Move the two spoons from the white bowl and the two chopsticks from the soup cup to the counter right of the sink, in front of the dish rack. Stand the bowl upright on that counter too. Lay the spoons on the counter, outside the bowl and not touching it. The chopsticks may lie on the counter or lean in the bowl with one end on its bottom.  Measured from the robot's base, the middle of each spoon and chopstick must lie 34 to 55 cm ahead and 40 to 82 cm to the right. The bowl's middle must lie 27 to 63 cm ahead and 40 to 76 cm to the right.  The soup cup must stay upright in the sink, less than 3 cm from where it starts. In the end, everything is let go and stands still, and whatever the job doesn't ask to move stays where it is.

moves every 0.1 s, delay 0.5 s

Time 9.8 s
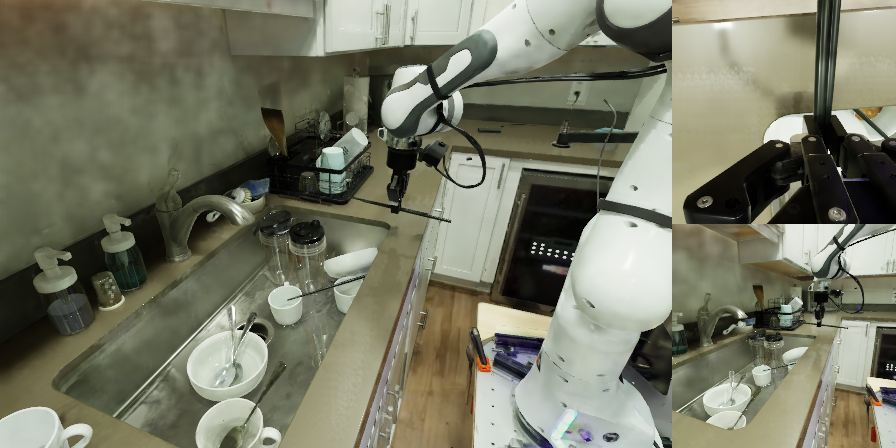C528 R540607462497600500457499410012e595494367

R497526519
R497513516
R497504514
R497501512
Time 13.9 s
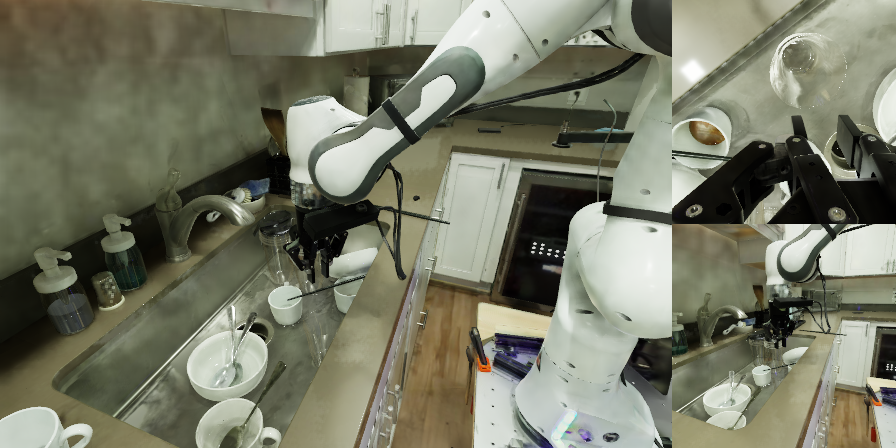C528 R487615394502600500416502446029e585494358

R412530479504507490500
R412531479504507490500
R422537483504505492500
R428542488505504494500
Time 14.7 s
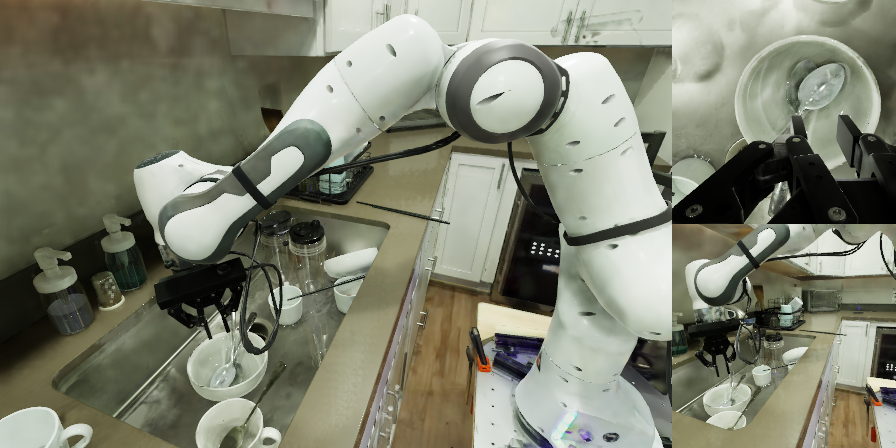C528 R439633373512599499410511458029e541520362

R494492507505502498500
R498489506505502498500
R501489506505501497500
R503491505505501497500
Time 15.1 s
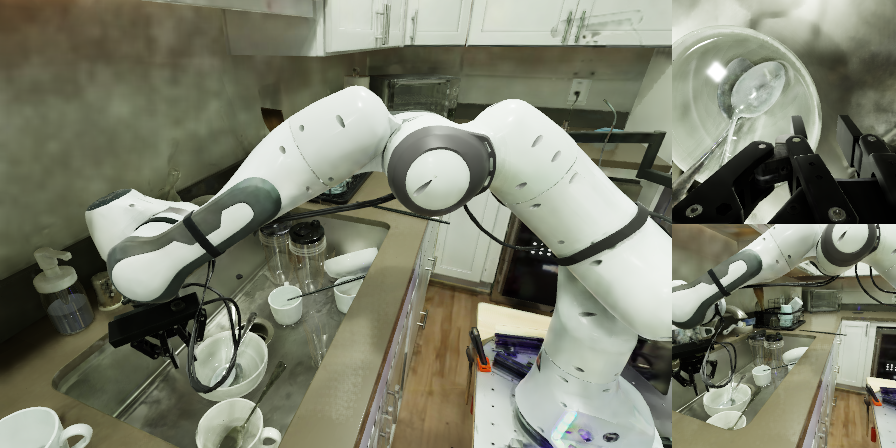C528 R424647368515599499410513459029e527539361

R502494504504501498500
R501497502503501499500
hold
hold
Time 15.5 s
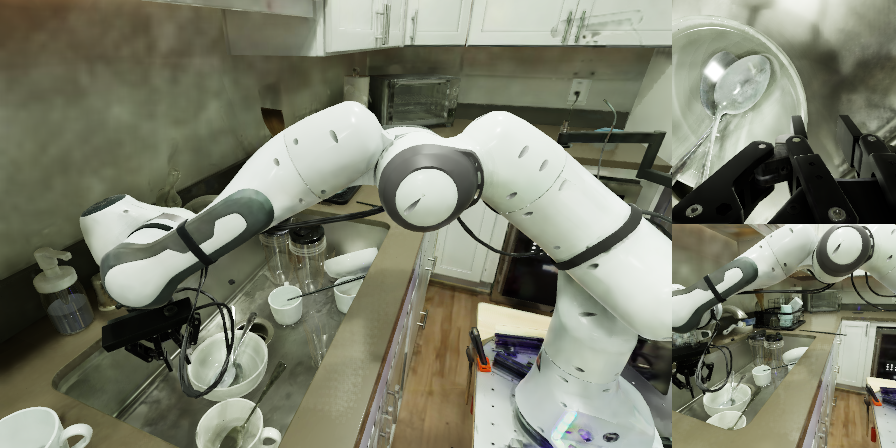C528 R421648369514599499409513460029e525544361

hold
hold
hold
hold
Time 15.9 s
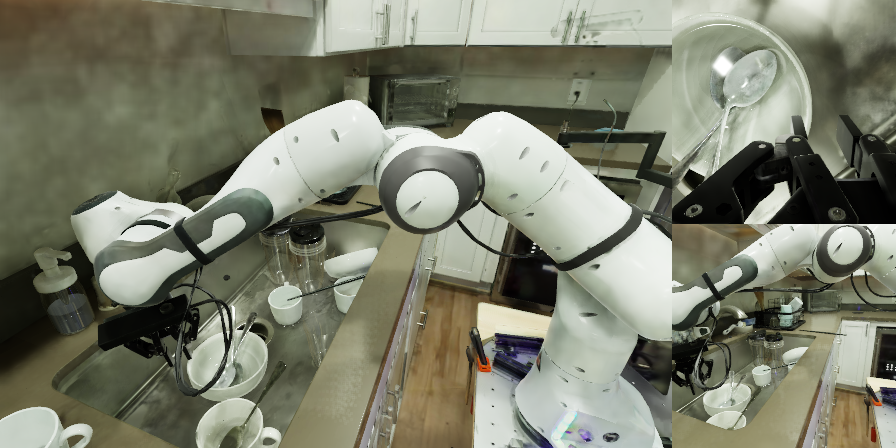C528 R421646370516599503409516461029e525544360

hold
R502507500
R503514501
R505526501
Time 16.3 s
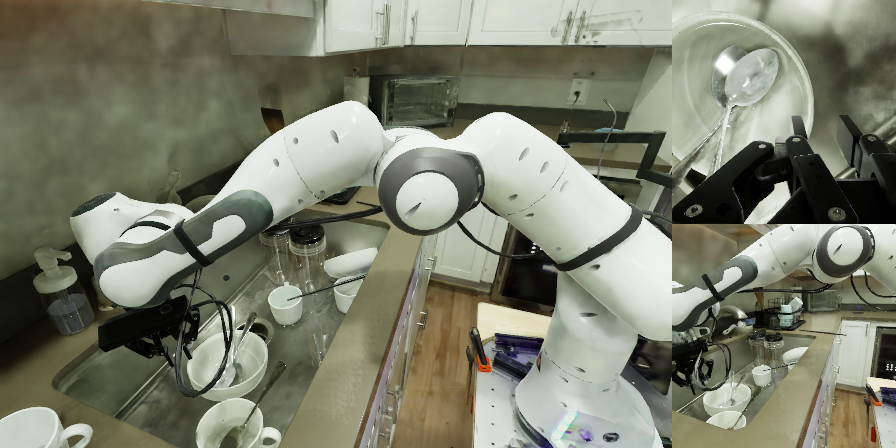C528 R422646370516599503409516461029e525545360

R506536502
R506539502
R505538501
R504528501
R502519501
R501510500
R500504500
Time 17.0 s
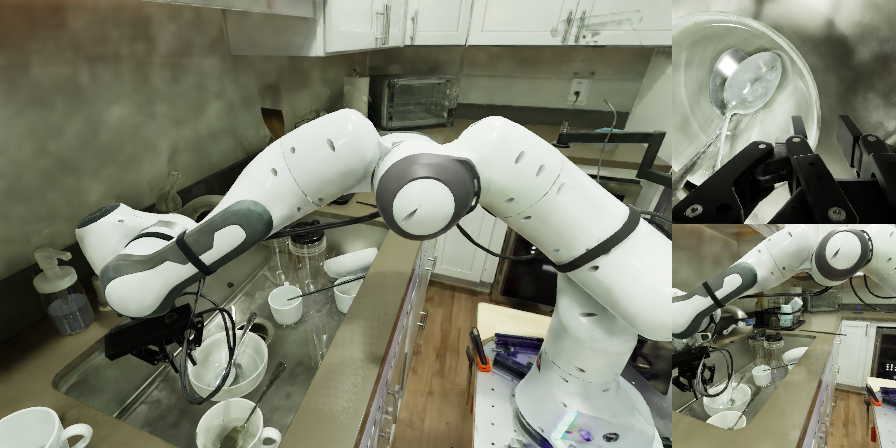C528 R423652370518598503409518461029e524547360

hold
hold
R500502500499500502470
R501501500499500501470
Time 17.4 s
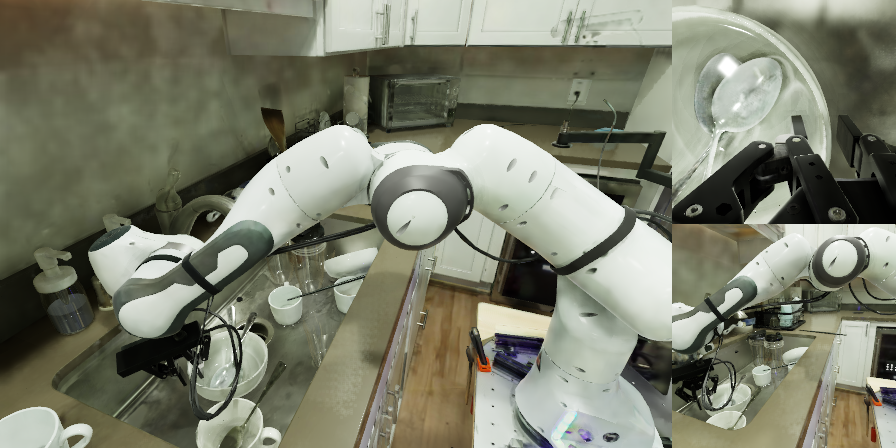C528 R425661371518598503410518461029e523550361

R502500500499500500473
R502498500499500500483
R501495499499500500489
R501492499499500500489
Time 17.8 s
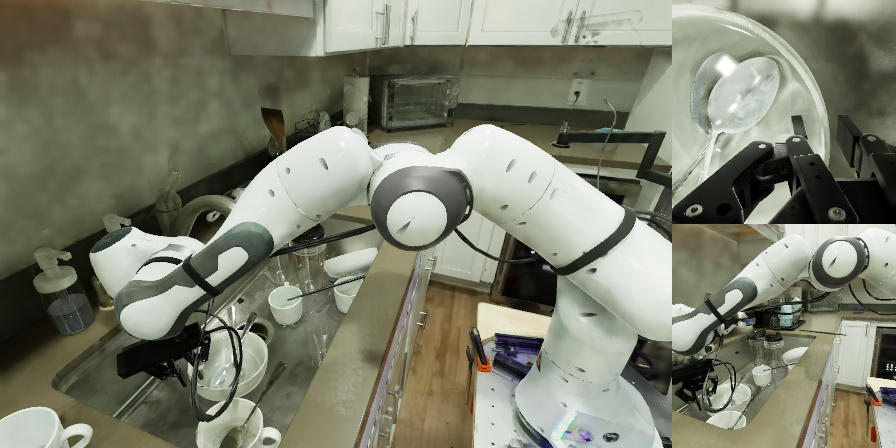C528 R424662371517598503409517461028e523550361

R501485499500500500489
R501479499
R501468498501500499490
R501459498502500499490
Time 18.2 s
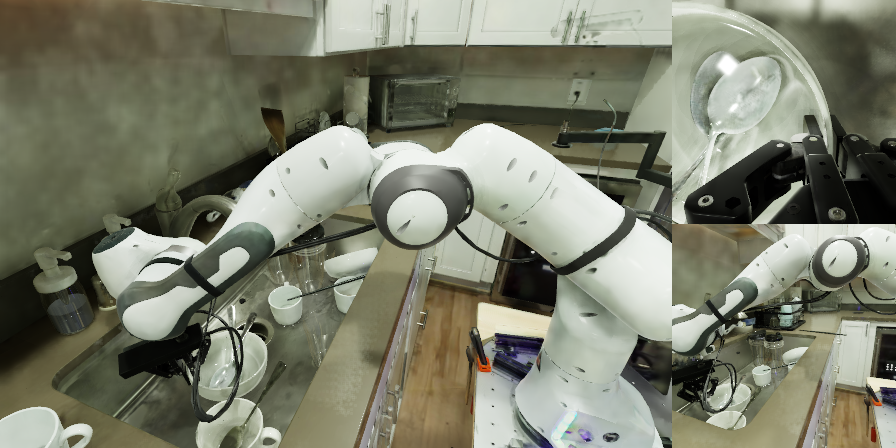C528 R424662371517598503409517461011e523549361

R501450498503500498490
R503443498504500497490
R506447499504500496490
R507453500504500496490
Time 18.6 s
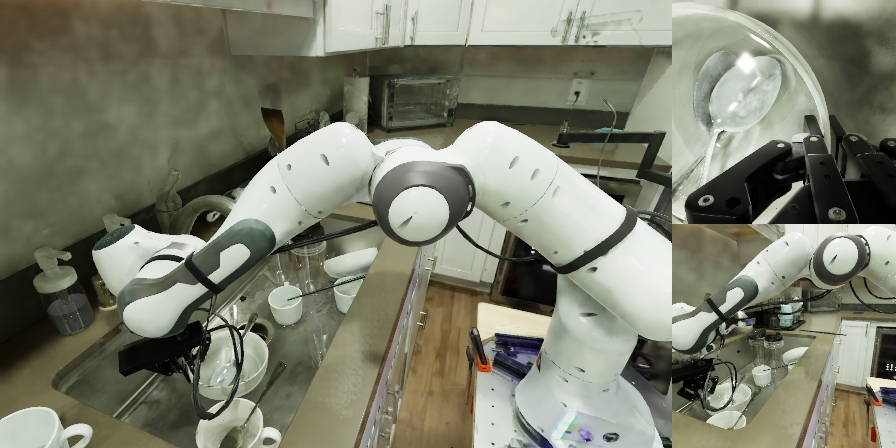C528 R424661371517599503409517462010e524548361

R507464502504500496490
R507473503504500496490
R507479503504500496490
R506480503503501497490
